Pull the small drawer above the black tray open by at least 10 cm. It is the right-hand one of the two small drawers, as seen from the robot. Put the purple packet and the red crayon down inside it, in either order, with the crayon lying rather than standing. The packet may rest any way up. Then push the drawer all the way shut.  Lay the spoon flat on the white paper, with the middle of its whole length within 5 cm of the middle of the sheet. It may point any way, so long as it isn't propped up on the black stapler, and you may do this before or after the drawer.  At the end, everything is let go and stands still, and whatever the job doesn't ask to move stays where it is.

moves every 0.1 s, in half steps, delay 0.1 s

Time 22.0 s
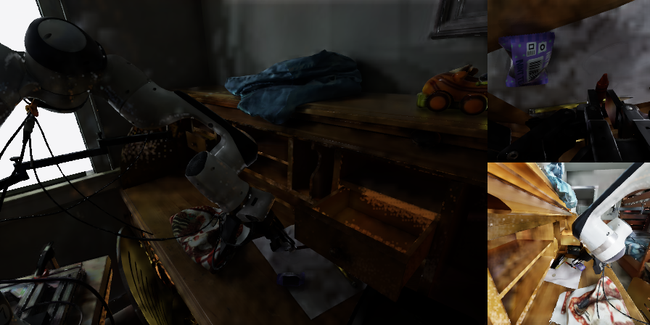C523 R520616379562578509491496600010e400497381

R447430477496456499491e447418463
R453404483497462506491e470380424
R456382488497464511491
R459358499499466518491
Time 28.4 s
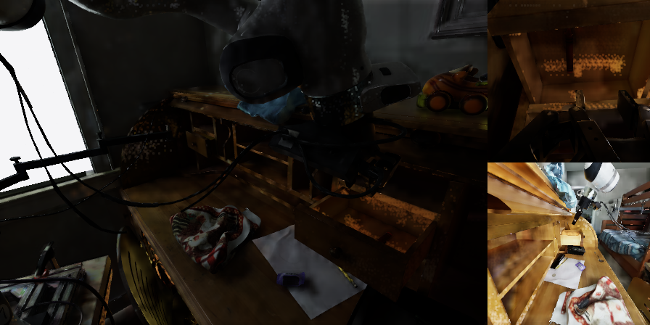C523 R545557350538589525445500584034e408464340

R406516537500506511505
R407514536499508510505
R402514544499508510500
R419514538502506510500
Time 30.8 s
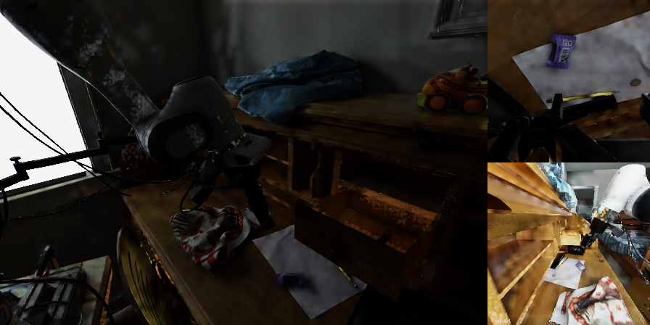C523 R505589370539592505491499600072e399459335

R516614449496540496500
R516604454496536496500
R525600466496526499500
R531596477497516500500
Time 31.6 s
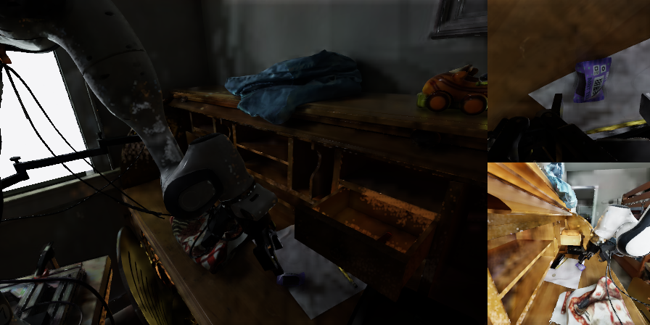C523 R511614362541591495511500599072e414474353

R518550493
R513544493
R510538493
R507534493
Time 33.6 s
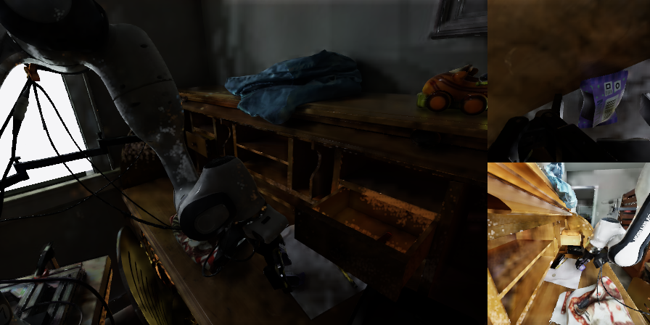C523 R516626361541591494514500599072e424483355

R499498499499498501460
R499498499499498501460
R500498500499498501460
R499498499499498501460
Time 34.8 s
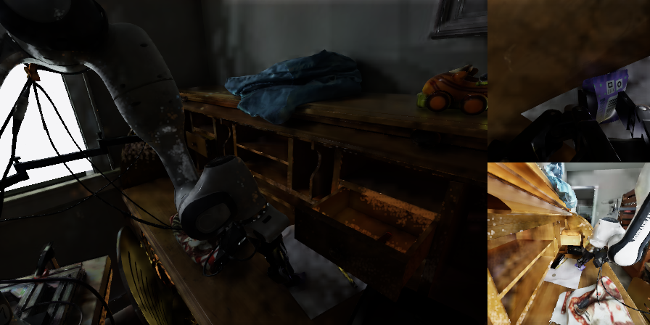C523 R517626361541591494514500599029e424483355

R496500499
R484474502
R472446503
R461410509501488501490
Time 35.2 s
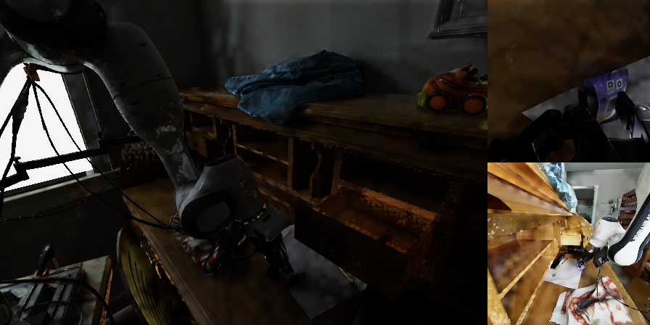C523 R516625361541591493513502599027e422482355

R452380518503478503474
R448360522503464506474
R447348524503454508475
R447344524504448510490
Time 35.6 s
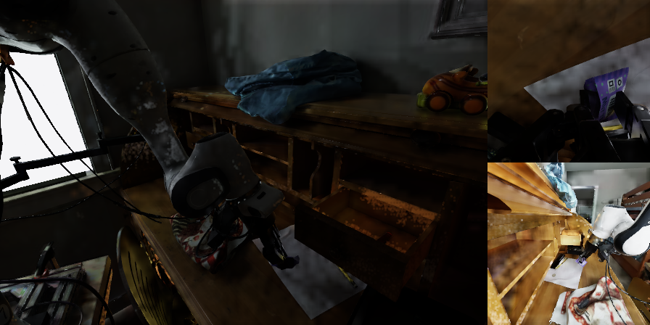C523 R512611364540592495502504600026e413472350

R445342525504444510490
R448344525506444508490
R450348526506442508490
R461358523506442508490
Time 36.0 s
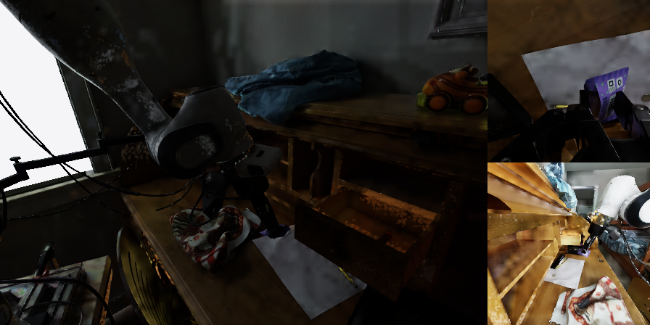C523 R507590367534594504476505597026e403459332

R472366520504442507490
R493378513503442506490
R513386510504442504490
R544396501507460498490
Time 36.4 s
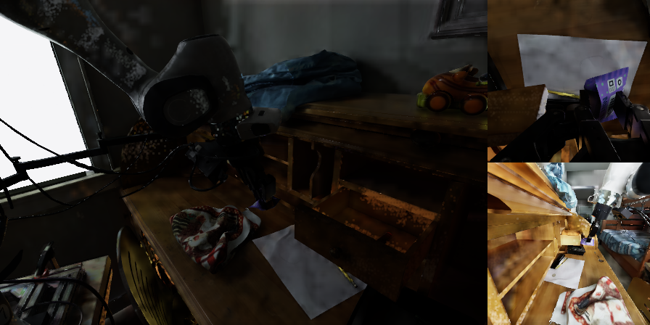C523 R503573368526596512449503586025e395454315

R568402496511478494490
R586424491514492491490
R596444487514498488490
R602458484513502490490
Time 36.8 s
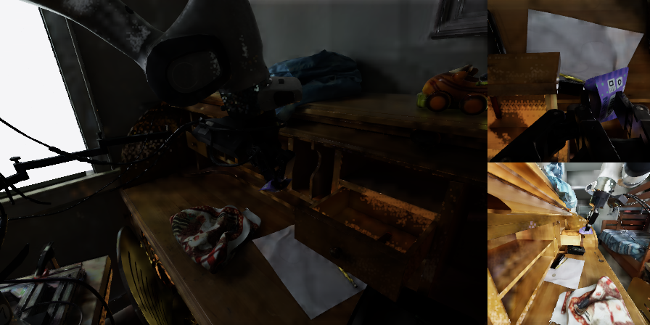C523 R510560364525595519439500579025e393454310

R585472490507502490490
R590482490504504490490
R599486490505504489490
R610488484505504489490
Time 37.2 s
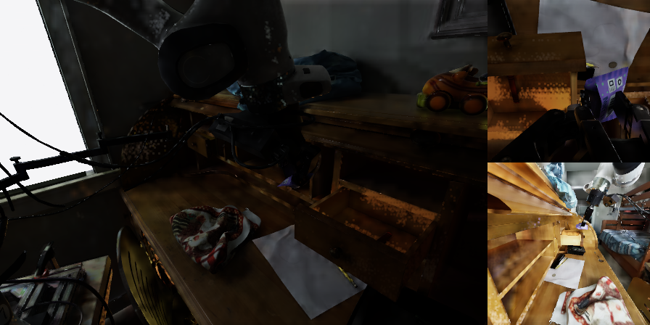C523 R520556360528593524440497580025e396455314

R596490487503504489490
R601492481503504489490
R606496477503506489490
R615498469504506487490e568536562
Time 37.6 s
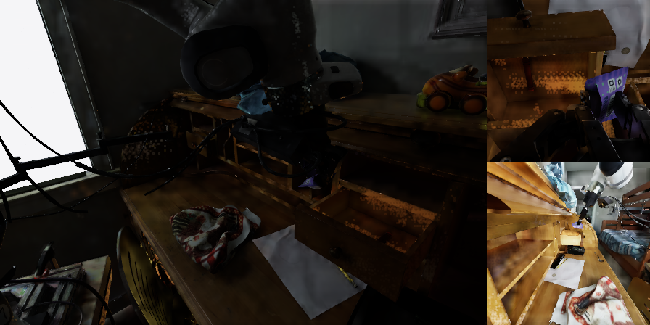C523 R530556357531591527442496581024e401457322

R597498477503504489490e559532548
R585528487503504491490
R572554497501502493490
R565562502501502493490
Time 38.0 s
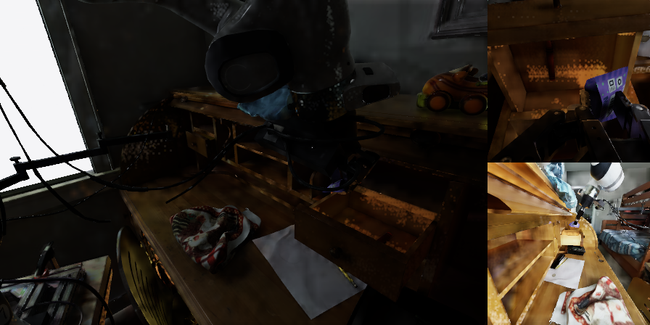C523 R540557353533590527443496582024e407460328

R555578503501502493490
R548578505500502492490
R544574503500502492490
R541554501498502490490
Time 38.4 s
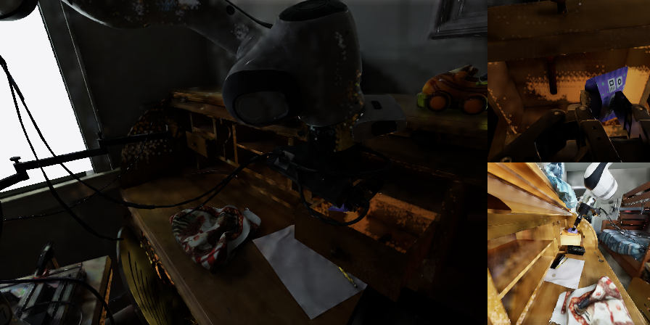C523 R543569353532591528443495582024e414464334

R540542499500502489490
R538534501500504489490
R537530499501504490490
R535528498501504490490
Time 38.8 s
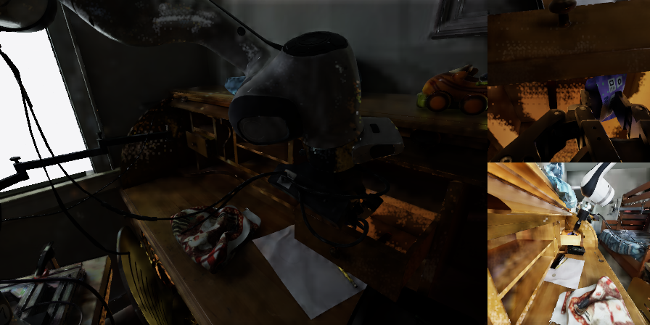C523 R544576353532591528443495582024e417467337

R535524498500504489490
R534522497500504489490
R532520498500504489490e524516501
R532520498500504489490
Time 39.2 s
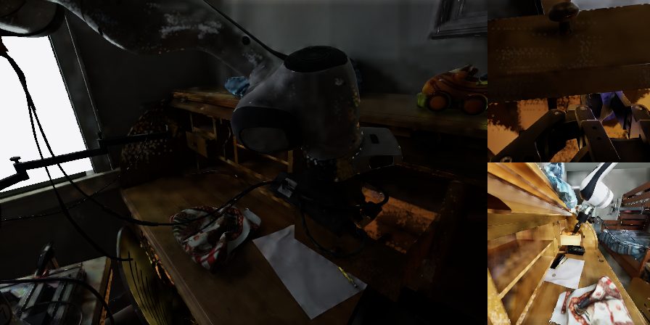C523 R544580353532591528443495582024e419469338

R531520497501504490490
R531514494501504490490
R531508494501504490490
R531502497500504489490
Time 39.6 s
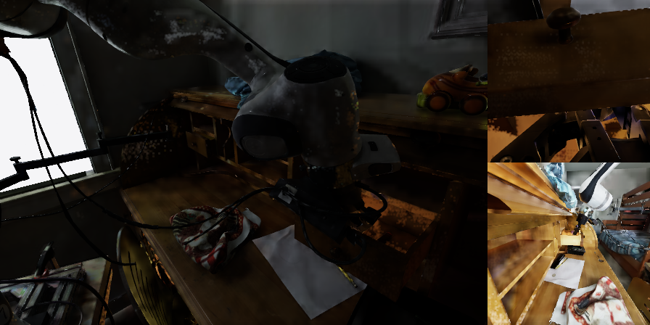C523 R544583354532591528443495582023e420470337

R531500497500504489490
R530500498501504490490
R530502498501504490490
R525502497500502492490
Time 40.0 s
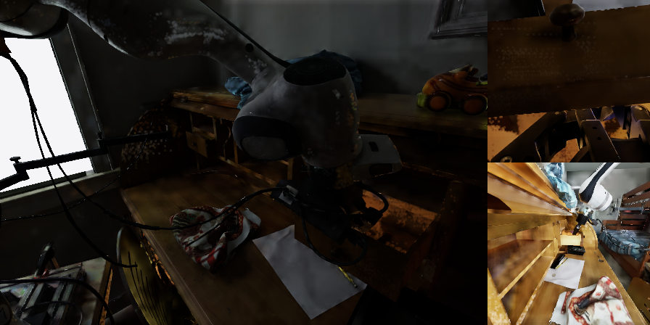C523 R545582353533590528443496582023e421470337

R517504497
R510502498
R504500501
hold
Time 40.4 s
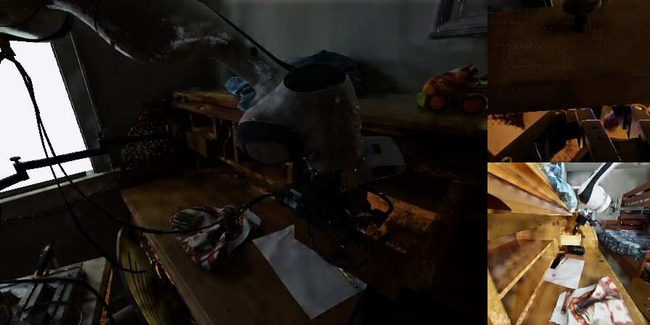C523 R548583353536589527444498583023e422471338

hold
hold
hold
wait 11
R491468495501500501524
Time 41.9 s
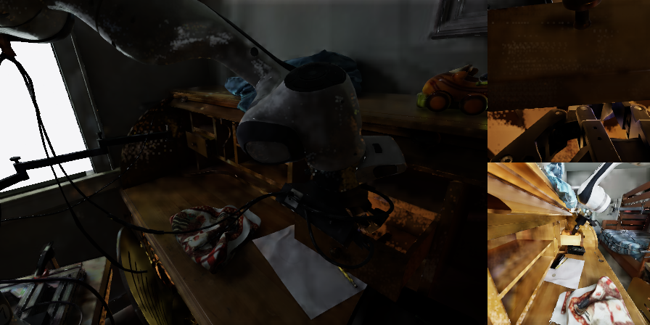C523 R548583353537589527444498583022e422471338

R484438490501500501524
R474396484500500503524
R459366480500500503515
R434382473
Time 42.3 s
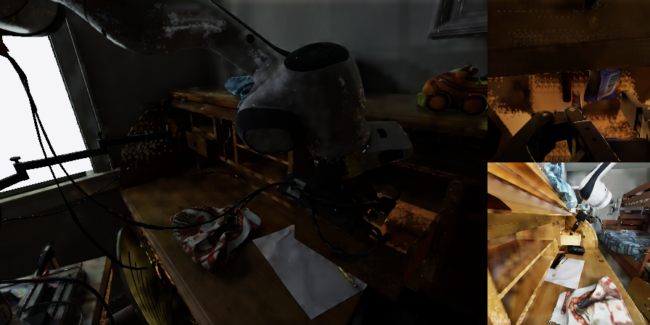C523 R549574351538588527443500582043e419468335

R413410466506500503500
R399442461506500503500
R389476454506500500491
R387494453504500499491
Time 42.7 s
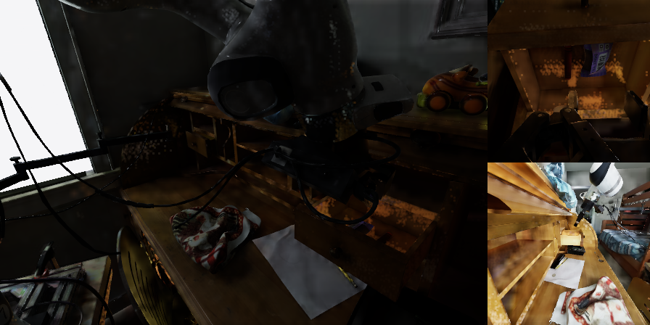C523 R542559346540587529442499582045e408460326

R386504454504498496495
R410506469
R413516475506496494494
R416528475505494491494
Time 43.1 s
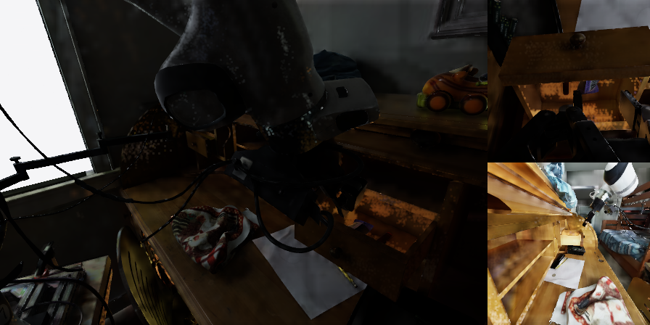C523 R530559339542586531443499582037e398455315

R412542471505494489495
R429562484507494487495
R448576502508496489494
R468586513505496489494
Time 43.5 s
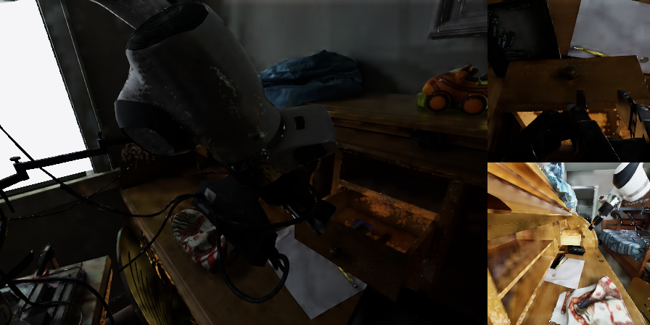C523 R519566336546582535441499580029e393454309

R503580528501496490500
R536572535496498493500
R569548544493498496500
R591528549491498497500
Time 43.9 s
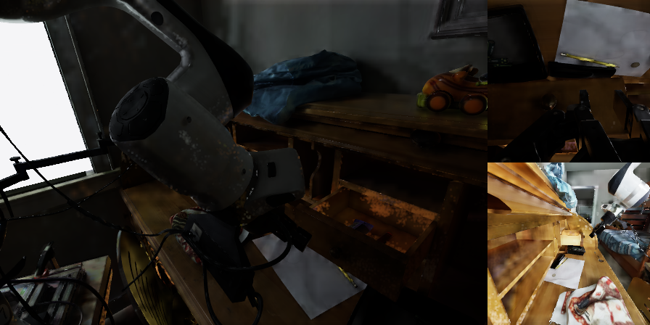C523 R516577340549578540439497579026e398455316

R603516555493500499500e569542610
R604510559e567546598
R587512548
R586512546
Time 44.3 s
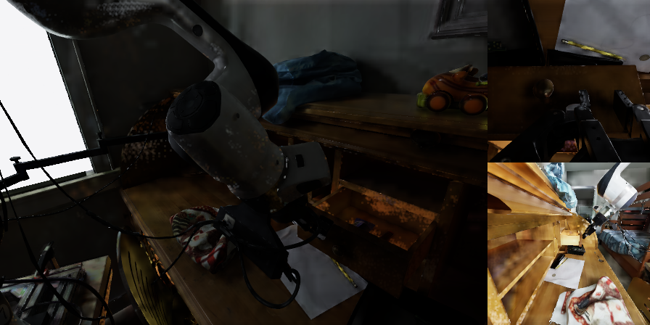C523 R527578349549578538438501578026e405459329

R589510549
R587508548
R586508549
R583508546
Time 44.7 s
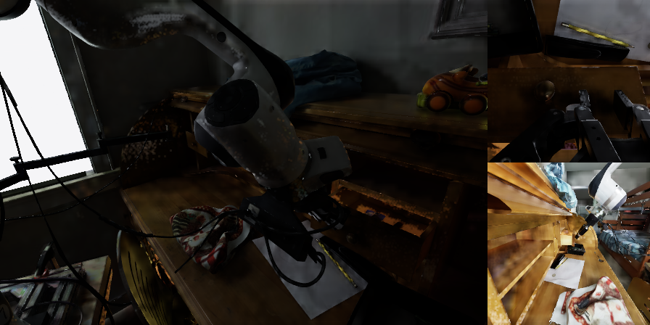C523 R536578355549578538438501579026e411464337

R574508541
R567508534
R557508527
R549508522
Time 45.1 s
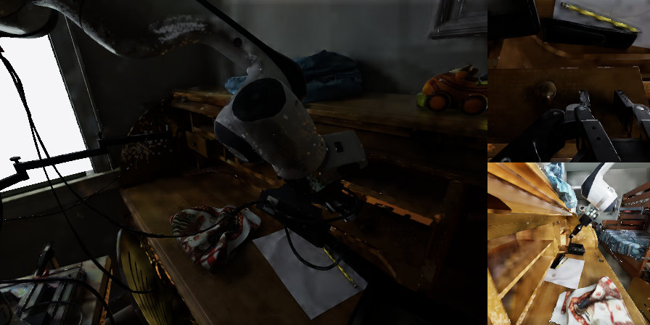C523 R544579361550578538439501579026e415468343

R543508519
R533506515
R529506514
R526506514
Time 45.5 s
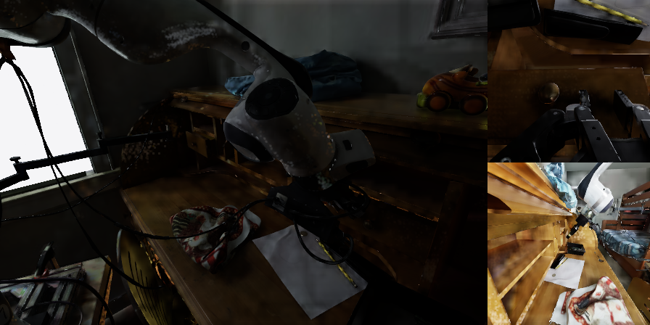C523 R547579363550578538439501579026e417471345

R526504514
R526504514
R526504514
R526504514
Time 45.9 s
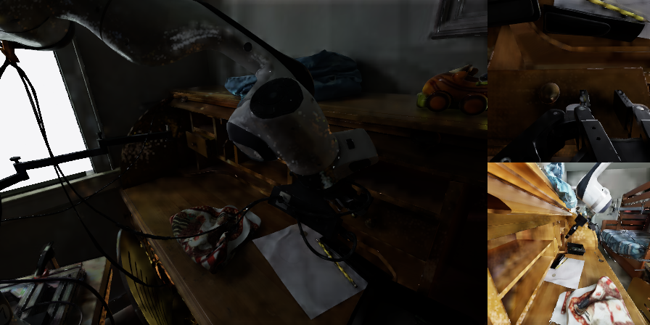C523 R549579364550578538439501579026e418472346

R523504511
R521504509
R517504508
R516504507
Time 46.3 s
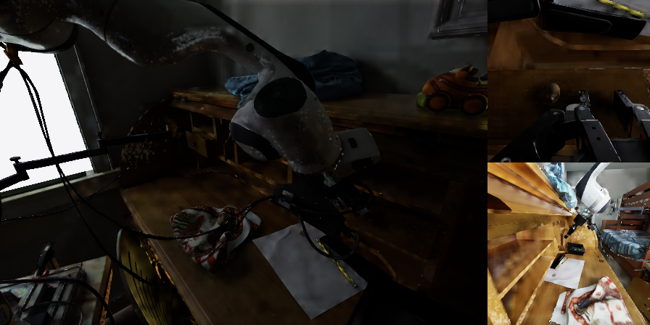C523 R551579365550578538439501579026e419473347

R514504505
R514504505
R513504504
R511504505
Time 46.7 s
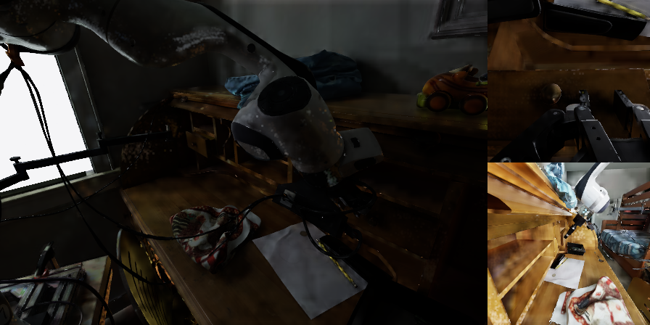C523 R551579365549579537439501579026e419473347

R510502507
R510498510
R509496511
R509496511
